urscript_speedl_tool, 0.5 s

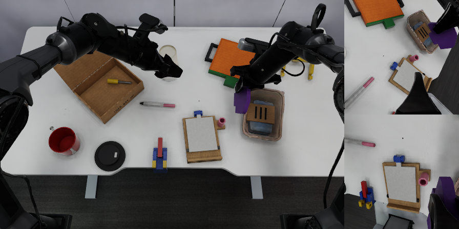R 192 683 368, -33 94 -5, 94 33 0, 12. L -7 579 371, 72 69 6, 53 -49 -69, 46. Camera 857, -1 92 39, 100 1 0

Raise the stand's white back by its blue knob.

speedl(in_tool([-0.055, 0.107, 0.030, -0.39, -0.27, -0.04]), a=5) # right
rq_move(255) # right
speedl(in_tool([-0.014, -0.007, 0.043, 0.08, -0.18, 0.45]), a=5) # left
rq_move(138) # left
